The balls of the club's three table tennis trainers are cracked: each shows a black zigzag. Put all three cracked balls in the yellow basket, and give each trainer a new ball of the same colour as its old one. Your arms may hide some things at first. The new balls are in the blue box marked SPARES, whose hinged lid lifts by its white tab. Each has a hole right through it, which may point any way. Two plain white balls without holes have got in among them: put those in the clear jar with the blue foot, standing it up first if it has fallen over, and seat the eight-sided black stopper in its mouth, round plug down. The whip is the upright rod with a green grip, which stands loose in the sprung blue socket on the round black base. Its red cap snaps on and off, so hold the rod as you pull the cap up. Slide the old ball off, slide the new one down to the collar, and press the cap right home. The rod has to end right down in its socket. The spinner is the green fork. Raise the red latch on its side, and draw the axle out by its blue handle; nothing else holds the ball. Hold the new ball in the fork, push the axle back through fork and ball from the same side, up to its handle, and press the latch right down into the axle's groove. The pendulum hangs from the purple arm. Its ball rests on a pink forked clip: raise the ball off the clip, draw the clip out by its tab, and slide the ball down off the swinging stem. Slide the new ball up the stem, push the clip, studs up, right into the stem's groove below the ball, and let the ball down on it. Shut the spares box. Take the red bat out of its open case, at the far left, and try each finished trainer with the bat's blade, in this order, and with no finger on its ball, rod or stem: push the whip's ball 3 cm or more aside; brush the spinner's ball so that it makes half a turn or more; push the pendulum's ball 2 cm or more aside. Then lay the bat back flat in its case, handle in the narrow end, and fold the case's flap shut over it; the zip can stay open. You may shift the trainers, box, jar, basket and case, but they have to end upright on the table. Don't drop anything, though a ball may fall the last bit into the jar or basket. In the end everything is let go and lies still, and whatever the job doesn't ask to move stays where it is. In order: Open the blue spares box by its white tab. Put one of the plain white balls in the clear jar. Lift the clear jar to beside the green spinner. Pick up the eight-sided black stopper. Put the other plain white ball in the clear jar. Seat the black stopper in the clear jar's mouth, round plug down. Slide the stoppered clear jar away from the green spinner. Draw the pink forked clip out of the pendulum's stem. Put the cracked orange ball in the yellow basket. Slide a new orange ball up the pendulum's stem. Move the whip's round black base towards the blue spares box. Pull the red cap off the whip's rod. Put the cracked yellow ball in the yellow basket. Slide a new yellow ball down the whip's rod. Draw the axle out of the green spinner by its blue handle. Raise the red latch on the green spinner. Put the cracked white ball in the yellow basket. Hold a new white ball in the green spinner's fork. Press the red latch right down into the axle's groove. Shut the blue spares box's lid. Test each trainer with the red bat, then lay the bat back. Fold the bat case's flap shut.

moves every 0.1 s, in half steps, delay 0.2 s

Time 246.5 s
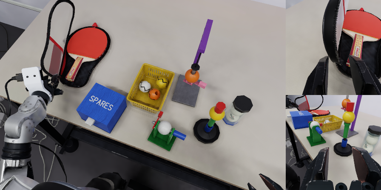C562 R565632272447511584584491554031e554614209 L427650354496540592600496506028e422641270

L512496503502522539500
L512496503504524538500
L511494504506526537500
L511494506506526537500
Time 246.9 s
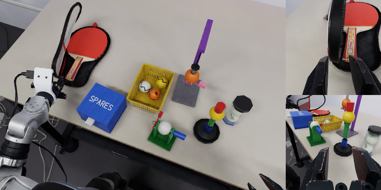C562 R565632272447511584584491554031e554614209 L431651354501540591598518490028e418638271

L510496507508526536500
L510500507508524536500
L507502506506524537500
L508502507508524538507
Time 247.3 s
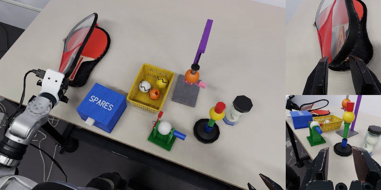C562 R565632272447511584584491554031e554614209 L436652353511540591589538473027e415634271

L506502508508524538507
L507506506511524539505
L507506506513524538500
L505508502515524537500
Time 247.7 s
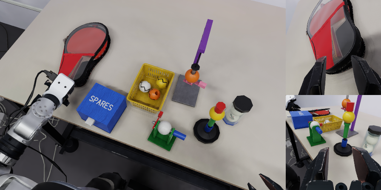C562 R565632272447511584584491554031e554614209 L440655353518541589573556460034e412631272

L502508499513524538500
L496504491512520532500
L493500484510516526500
L488494479509508516500
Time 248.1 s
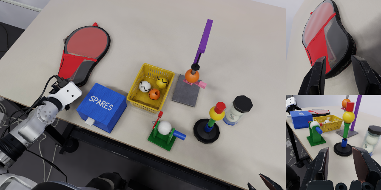C562 R565632272447511584584491554031e554614209 L442658351524541588553571453034e411629271

L490482483510502508500
L490478487510498502500
L487474495510496502500
L484474503510496502500
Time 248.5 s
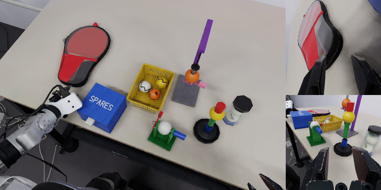C562 R565632272447511584584491554031e554614209 L443660345526542587546573450034e409627269

L484476503508496503500
L483478501508496503500
L484478499508496503500
L484478499509494500500
